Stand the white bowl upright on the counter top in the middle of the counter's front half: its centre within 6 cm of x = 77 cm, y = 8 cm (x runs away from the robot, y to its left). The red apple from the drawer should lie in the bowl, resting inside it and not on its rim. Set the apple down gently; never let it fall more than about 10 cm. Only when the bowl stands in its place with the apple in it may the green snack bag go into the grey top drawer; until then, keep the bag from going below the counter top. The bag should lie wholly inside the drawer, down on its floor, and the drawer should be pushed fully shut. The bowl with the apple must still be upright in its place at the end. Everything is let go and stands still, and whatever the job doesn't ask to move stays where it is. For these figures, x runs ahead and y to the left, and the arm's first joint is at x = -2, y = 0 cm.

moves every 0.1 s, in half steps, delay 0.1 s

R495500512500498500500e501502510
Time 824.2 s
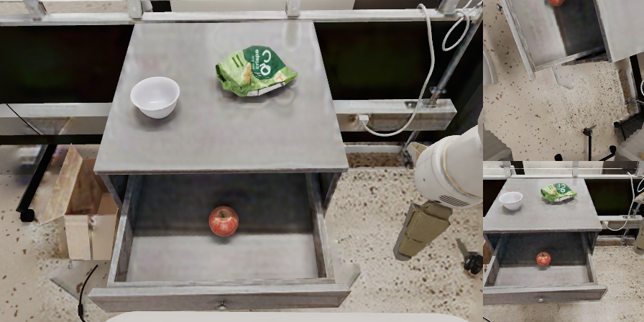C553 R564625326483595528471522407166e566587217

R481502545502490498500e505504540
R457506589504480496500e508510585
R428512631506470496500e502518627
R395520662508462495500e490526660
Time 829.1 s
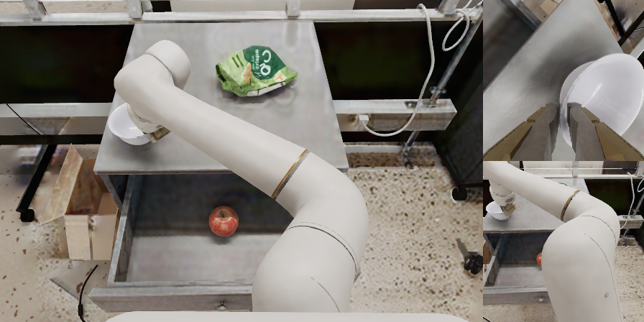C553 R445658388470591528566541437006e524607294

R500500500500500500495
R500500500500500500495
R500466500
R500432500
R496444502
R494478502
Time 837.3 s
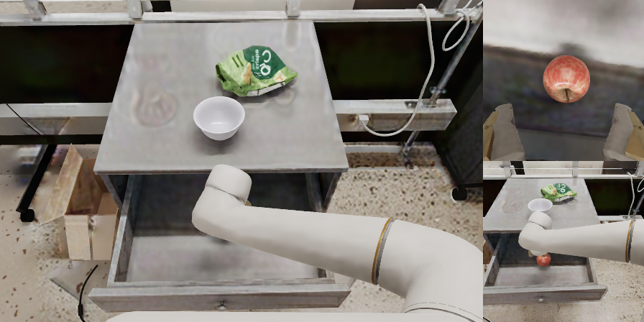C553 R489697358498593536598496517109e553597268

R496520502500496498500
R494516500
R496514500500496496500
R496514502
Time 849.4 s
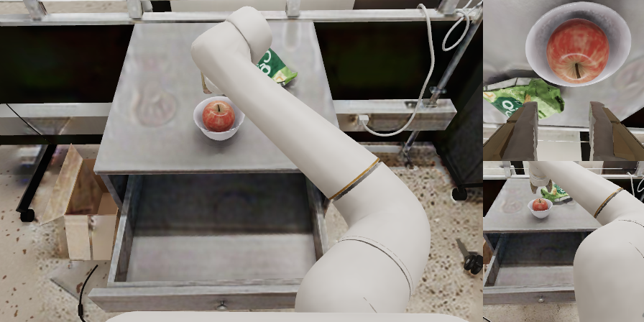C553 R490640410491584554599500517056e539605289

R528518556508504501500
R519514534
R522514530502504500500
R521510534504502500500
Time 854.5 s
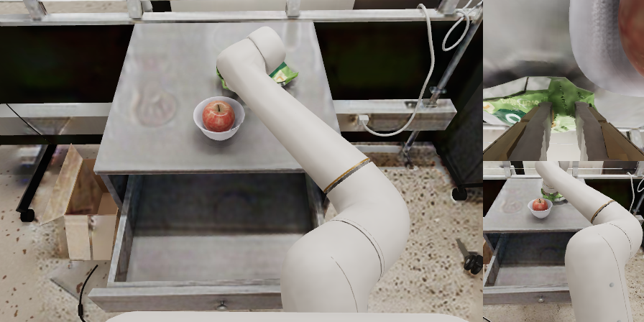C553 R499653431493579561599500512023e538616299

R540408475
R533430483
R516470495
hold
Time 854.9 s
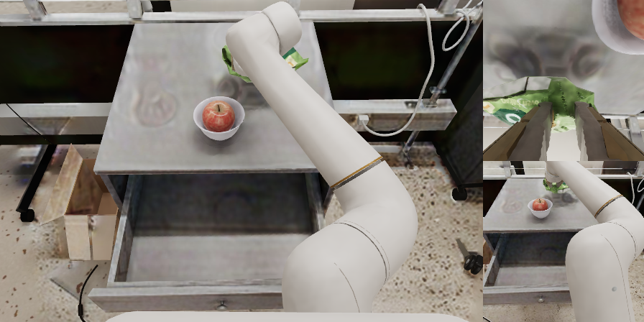C553 R504641428492579561599500512023e538613296

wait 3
R510490473502500500490
R518480447506500500490
R525468434508500501490
R523468432506500500490
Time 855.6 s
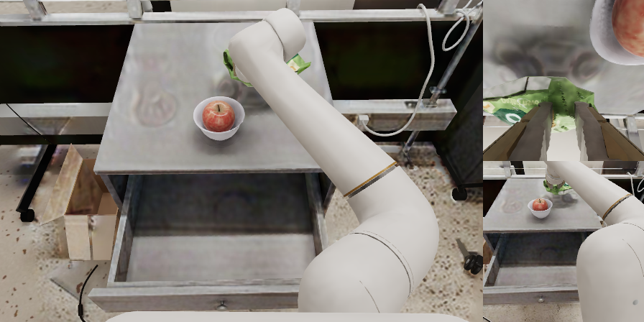C553 R506639421492578562599500512022e543608290

R521472431506500500490
R521472433506500500490
R521474431506500500490
R517476431
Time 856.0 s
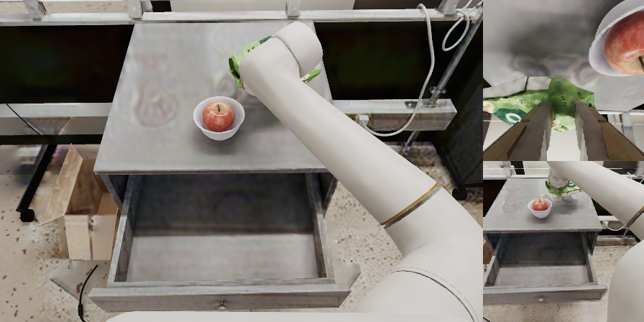C553 R509635408492576565599500512022e552600275

R517480429504500498490
R513484429506500500490
R513486429
R513488429
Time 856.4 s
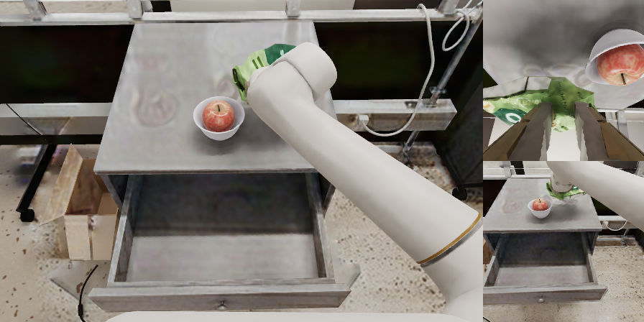C553 R512633394492574567599500513022e558594260

R510490429
R506494426
R504496426
R502500428498500500490
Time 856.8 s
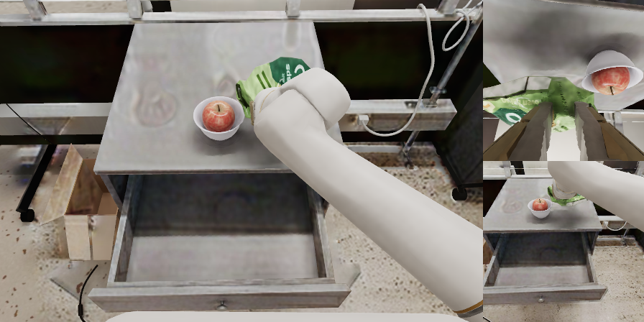C553 R514632379492574567599500512022e561590246

R498502428496500500490
R496506427496500500490
R494508427494500500490
R493508429494500500490
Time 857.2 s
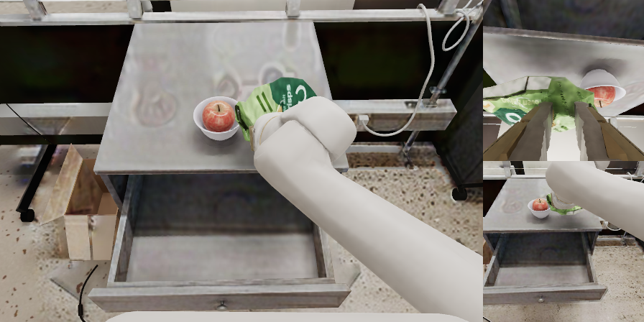C553 R514634365492576565599500512022e562588234

R491510431494500500490
R491512429494500500490
R491512429492500499490
R491512431492500499490
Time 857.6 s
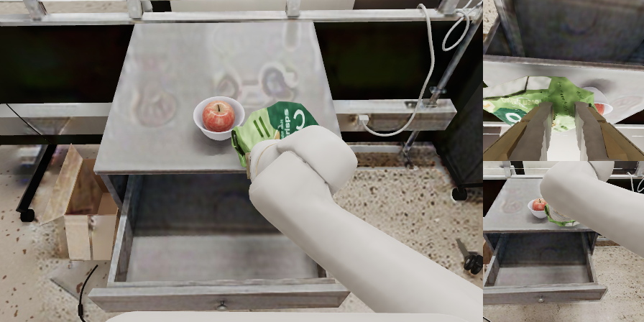C553 R512637351492579560599501513022e562586223

R491514431492500499490
R491516431492502499490
R491518431492502499490
R489520431490500499490
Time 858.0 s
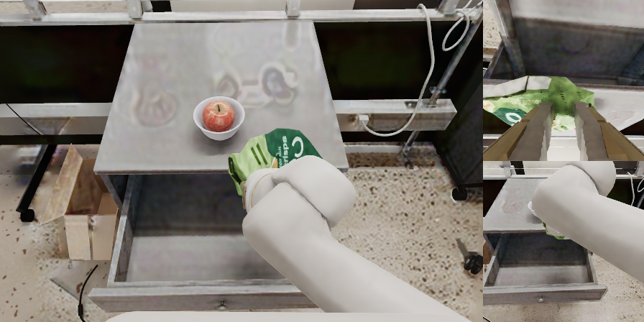C553 R510641337492583555599501512022e561586213

R489528437488500499490
R486534441486500499490
R485550455482500499490
R486558469480500498490
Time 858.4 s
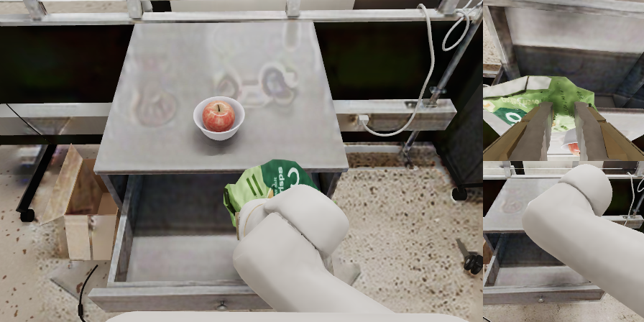C553 R508648324493588547599502511022e560585208

R485568487478498500490
R482572499476498500490
R483574507476500500490
R483574513478500500490
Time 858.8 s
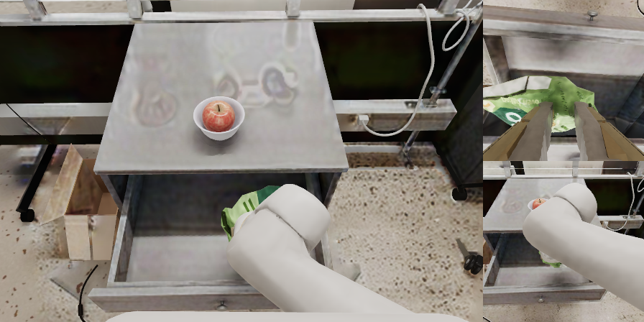C553 R506661322493594533599503511022e560586216

R483572515482498501490
R485572517482498501490
R486570521486500499490
R486570525488500499490
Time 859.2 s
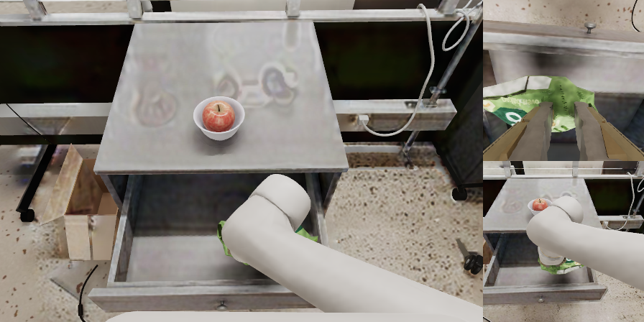C553 R504675325493598520599505510021e561587231

R486568527496498500490
R488566529502500500490
R490556523508500501490
R490550521512498501490
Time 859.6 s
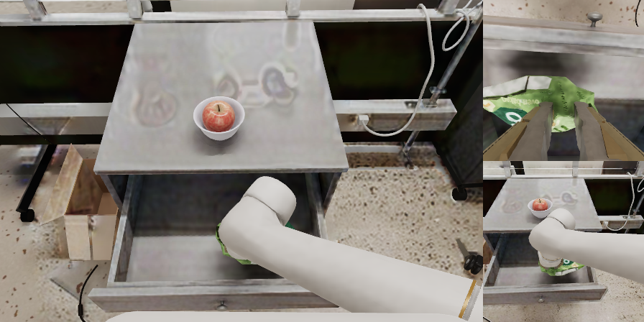C553 R502687330493598520599505510021e560590242

R491546517518498499490
R489546517520498500490
R487546513520498500490
R487544509522498500490
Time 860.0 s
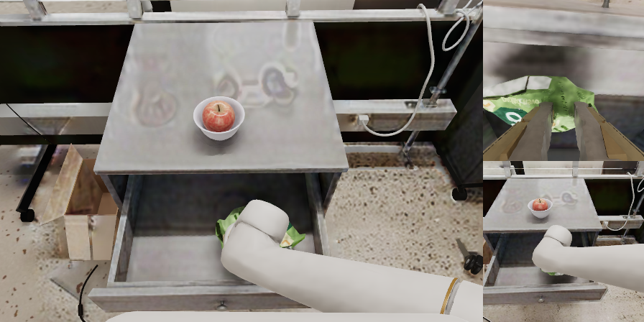C553 R501697335493594533599504510021e560590244

R490530503514498499490
R492524501510498499490
R491522507514498501490
R492526503512498501490
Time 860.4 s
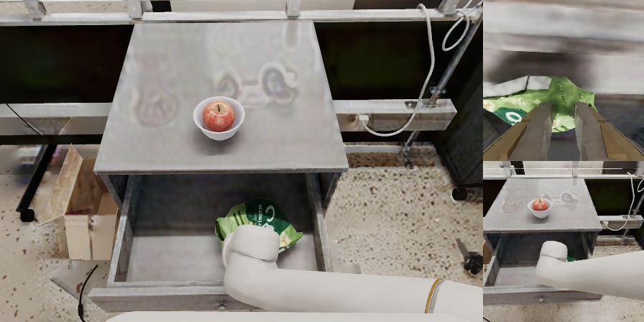C553 R500703337493590543599503510021e559590246

R492522501508498499490
R492518503508498499490
R492514503506498500490
R494512504506498500490
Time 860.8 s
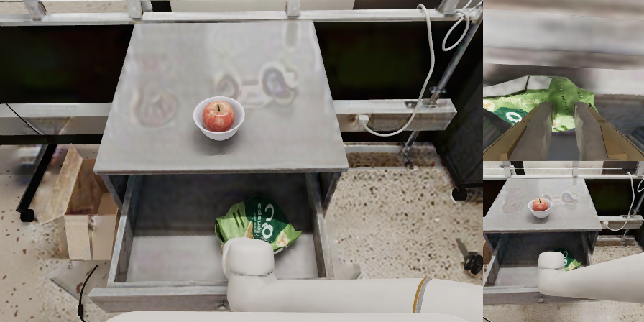C553 R500707338493587550599502511021e558591247

R494510504506498500490
R494512504504498500490
R494512504504498500490
R494508502
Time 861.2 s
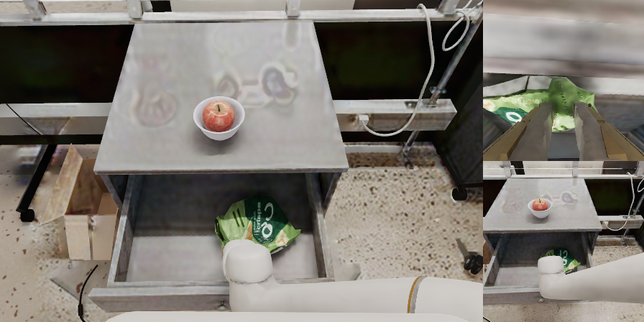C553 R499708339493584553599501511021e558591249

R494504500502498500521
R494502498500498500521
R494502498500498500516
R494502500
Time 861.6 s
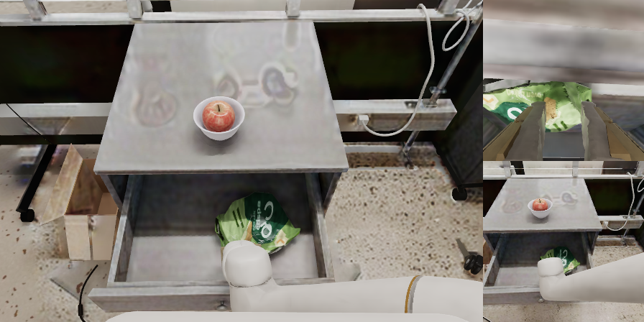C553 R499709339493584554599501512039e558591250

R494502500
R494502498
R494502498
R496502500
R496500500
R496500500
R496500500
R496502500
R496502500
R496500500
R496500500
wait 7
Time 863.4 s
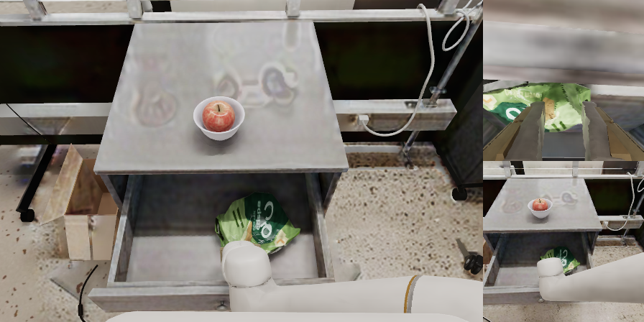C553 R499709339493584554599501512039e558591248

hold
R500464480
R501428462
R504428452502504500500
R506450446504506500500
R509470440502506498500
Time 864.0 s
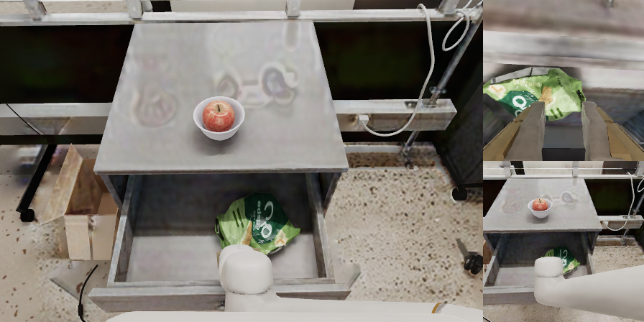C553 R498699331492584553599502511039e558588236

R509476438502506498500
R507486436502506498500
R509494435502506498500
R509508438502506498500
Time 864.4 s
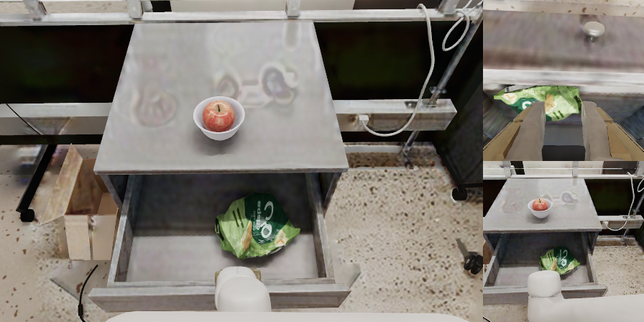C553 R498696318495584554600501507039e557586223

R508518446
R507514466500502498500
R508518481500504498500
R505526484
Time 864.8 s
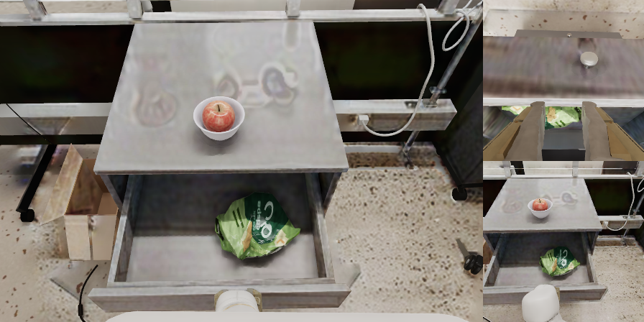C553 R499699309497584554600501505039e555585216

R505530486
R503526488500502498500
R503516492
R502514498
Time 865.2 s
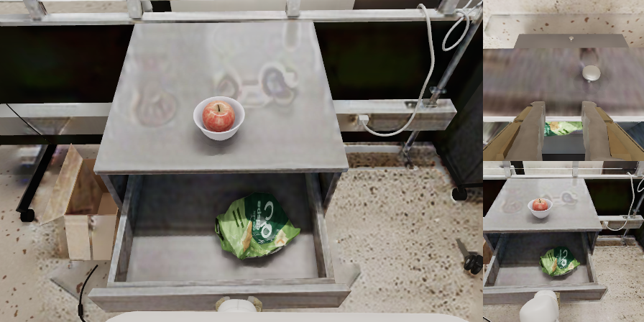C553 R499704306498584555600501502039e555585218

R504514502
R502514502
R502512502
R502512502
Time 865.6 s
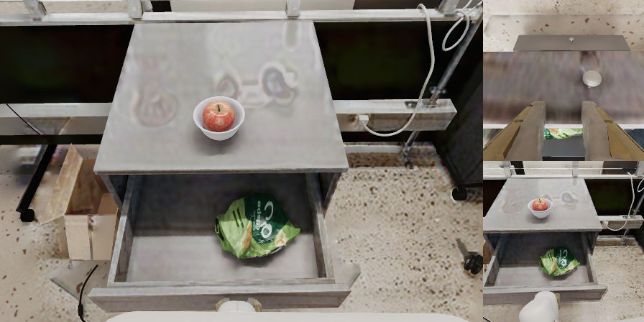C553 R499706307498584555600500502039e554585221

R504512502
R502510502
R502506500
hold
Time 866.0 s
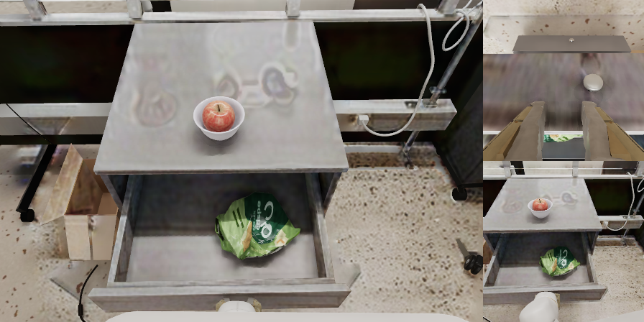C553 R499708307498584555600500502039e554586224

hold
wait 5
R501500516
R502500532
R500502552
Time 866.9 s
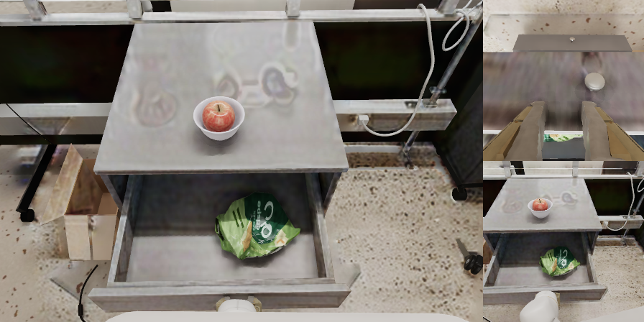C553 R499708309499584555600500503039e555586227

R499500566
R500500572
R498500572
R500500572
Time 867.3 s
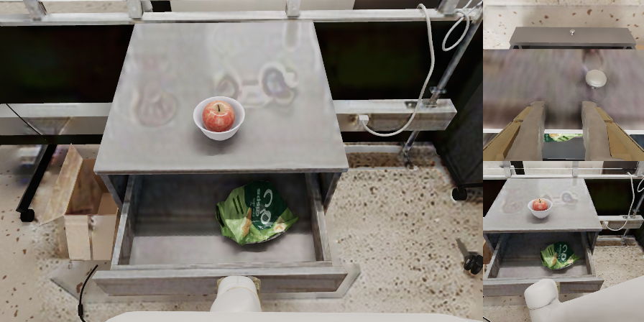C553 R499708321499584555600500503039e556588238

R500500572
R500500572
R500502572
R500502574
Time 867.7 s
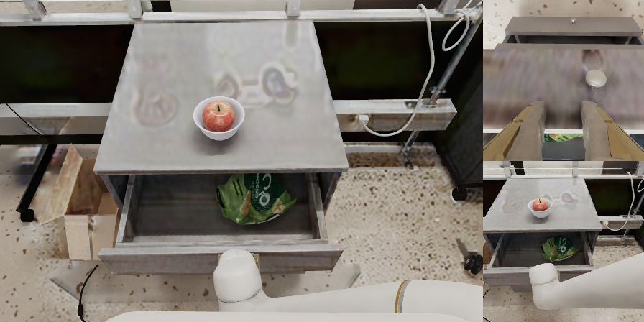C553 R499708336498584555600500503039e556590249

R500500572
R500500572
R500500572
R500500574
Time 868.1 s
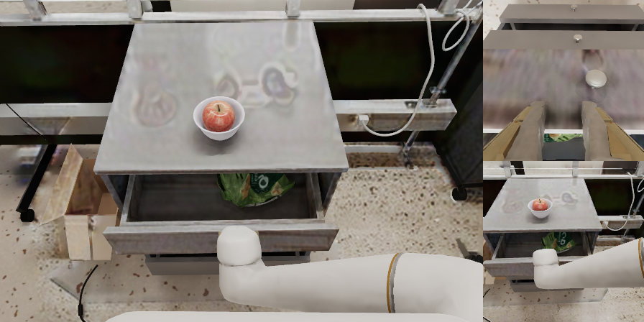C553 R499708350498584554600500503039e555593258

R501500570
R500500546
R501500538
R501502538
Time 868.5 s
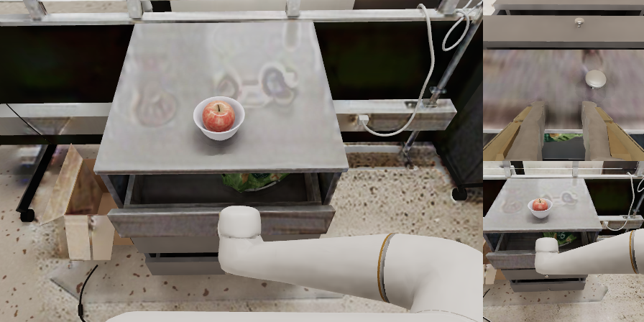C553 R498708361499584555600500503039e554596266

R501502540
R502500532
R502500526
R502500522
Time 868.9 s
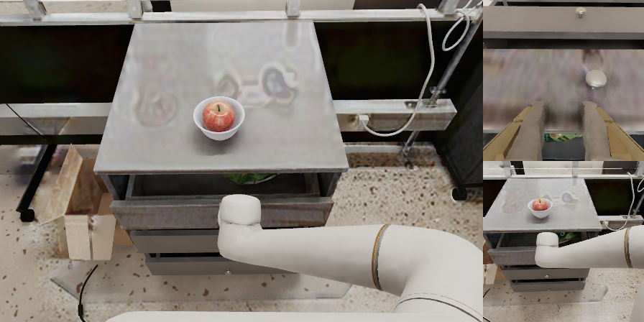C553 R498708367499584555600500503039e553598270

R503500518
R503500516
R503500514
R503500514
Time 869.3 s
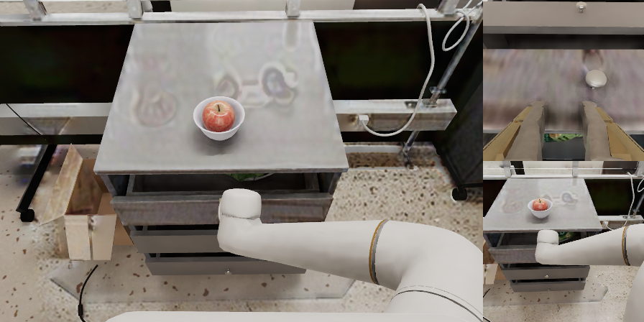C553 R498708370499584555600500503039e552599272

R503500514
R503500512
R503500508
R503498508
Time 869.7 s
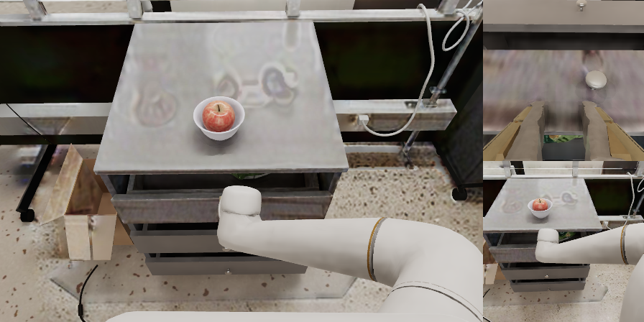C553 R498709372499584554600500503039e552599273

R503496508
R503496508
R503496508
R503496508
R503496508
R503496508
R503496508
R503496508
R503496508
R503496508
R503496508
R503488488502502500521
R504480468502502500521
R502452454500500500540
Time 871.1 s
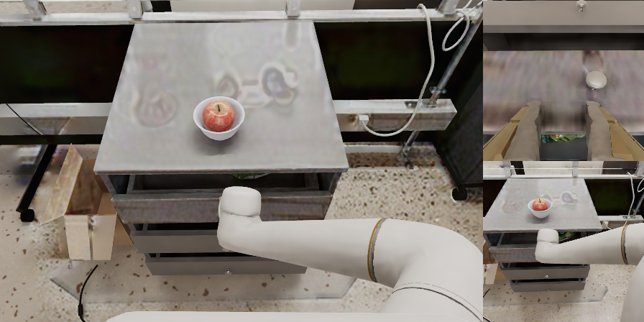C553 R498708370499584554600500502053e552598271

R506430452500500502540
R505418456502500502540
R508420454502502500540
R504450474502502500540
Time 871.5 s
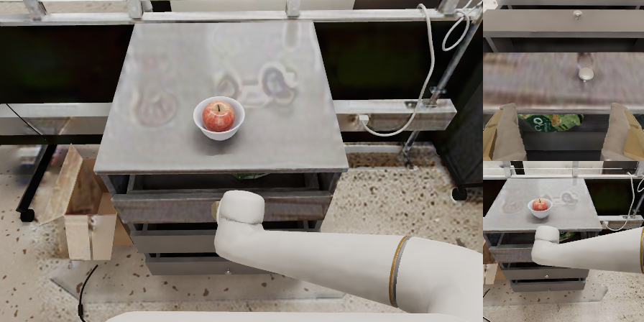C553 R498696360498584554600500502110e555593260

R503478492502500500540
R504498498500500500533
R504498500500500500519
R504498500500500500507
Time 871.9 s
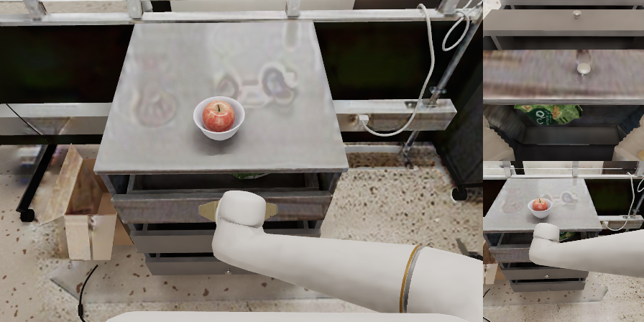C553 R498692358498584554600500502162e556592255

R504498500
R504498500
R504498500
hold
hold
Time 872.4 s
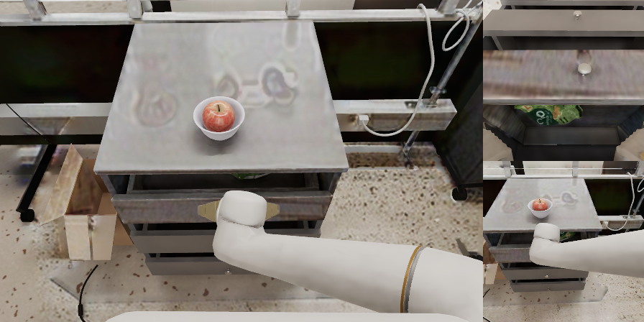C553 R499692358498584554600500503166e556592255

hold
hold
hold
hold
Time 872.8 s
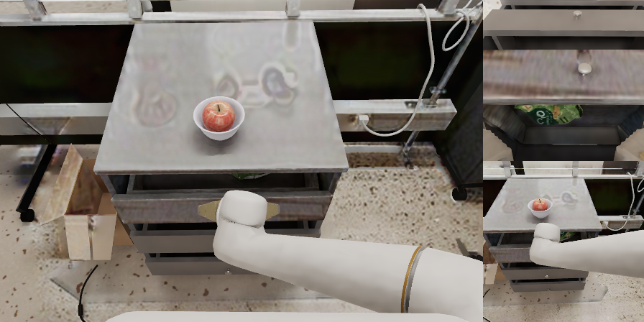C553 R499692358498584554600500502166e556592255

hold
hold
hold
hold
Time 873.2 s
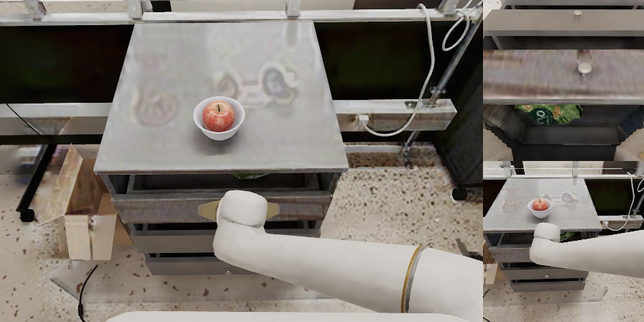C553 R499692358498584554600500502166e556592255

hold
hold
hold
hold
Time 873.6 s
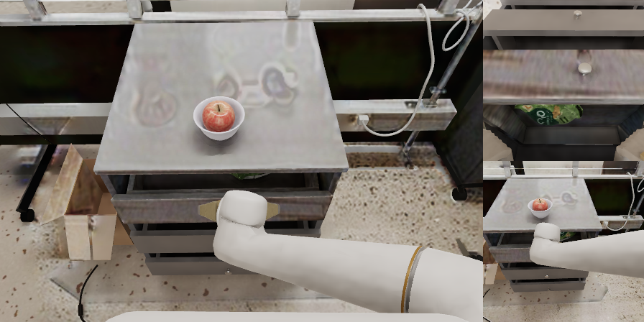C553 R499692358498584554600500502166e556592255

done
